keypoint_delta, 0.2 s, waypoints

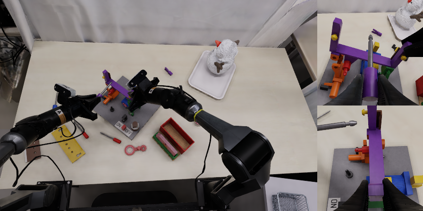R -27 679 359, -56 71 43, 60 0 80, 15. L -161 669 319, 62 42 66, 78 -30 -54, 16. Camera 859, 10 91 41, 99 -11 0

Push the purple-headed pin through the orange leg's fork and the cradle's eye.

R505498495509501512491500488 L495543504478503519502485505
